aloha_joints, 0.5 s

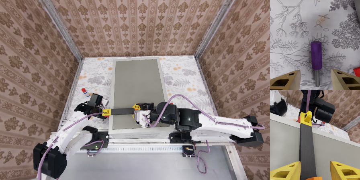R joints 77 55 52 -19 7 -34, 87 21 289, 30 88 -37, 83 -5 56, 36. L joints -20 50 30 -54 1 0, 158 255 51, 24 -8 -97, -29 -96 1, 36. Camera -108 3 845, 50 3 -87, 0 -100 -3
[-0.349, 0.876, 0.516, -0.938, 0.010, 0.004, 0.39, 1.351, 0.953, 0.909, -0.336, 0.120, -0.600, 0.38]

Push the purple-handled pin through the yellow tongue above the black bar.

[-0.370, 0.847, 0.385, -0.744, -0.001, -0.030, 0.39, 1.352, 0.953, 0.909, -0.336, 0.120, -0.600, 0.39]
